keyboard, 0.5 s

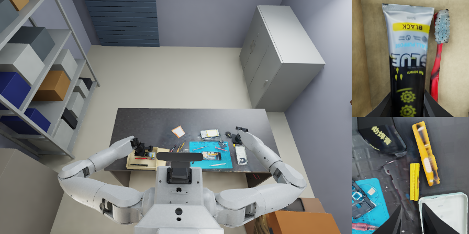R 488 1366 664, 2 99 17, 99 1 -16, 23. L -255 1400 576, 22 98 -2, -3 -2 -100, 33. Camera 1424, 0 83 55, 100 0 0

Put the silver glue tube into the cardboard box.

L> f5 z15
